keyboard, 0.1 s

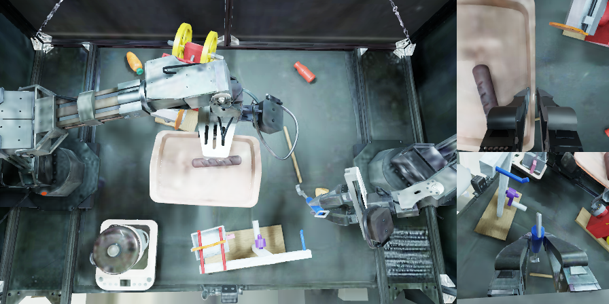R 215 639 22, -85 52 -11, -35 -38 86, 14. L -13 570 170, -3 100 -4, 5 4 100, 5. Camera 850, 4 97 22, 100 -4 0

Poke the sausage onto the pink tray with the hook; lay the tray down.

R> r1 s1 k2 e2 x14 L> d6 f9 x5
